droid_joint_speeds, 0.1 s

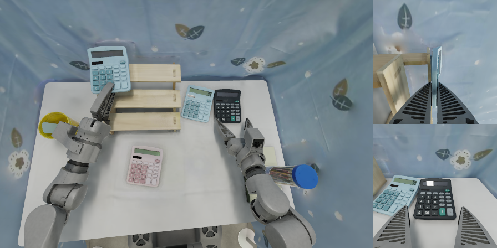R joints -67 -13 -3 -115 20 -39 -15, 569 -251 53, 83 -4 -56, -5 -100 0, 119. L joints 53 13 -1 -76 -93 24 -25, 662 185 183, 93 -36 9, -10 -1 99, 11. Camera 393 -4 663, 27 -9 -96, -7 -99 8

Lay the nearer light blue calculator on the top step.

[-0.01, 0.01, -0.01, -0.01, 0.00, -0.01, 0.00, 0.00, 0.00, 0.00, 0.00, 0.00, 0.00, 0.00, 0.00, 1.00]
